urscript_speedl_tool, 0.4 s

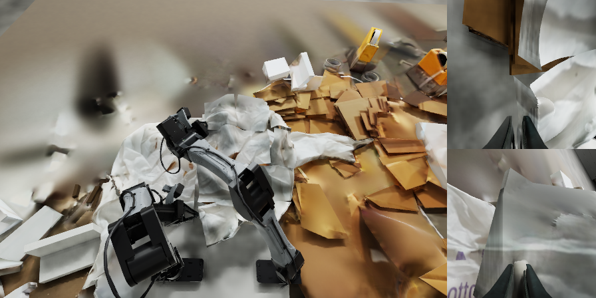R -58 701 573, 39 36 84, 67 -74 1, 9. L -83 809 258, 82 56 14, 57 -82 0, 9. Camera 916, 2 83 55, 100 -2 0

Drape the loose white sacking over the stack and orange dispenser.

speedl(in_tool([-0.004, -0.004, 0.004, 0.01, -0.02, -0.01]), a=5) # right
rq_move(255) # right
speedl(in_tool([-0.001, -0.004, 0.002, 0.02, 0.00, 0.01]), a=5) # left
rq_move(255) # left
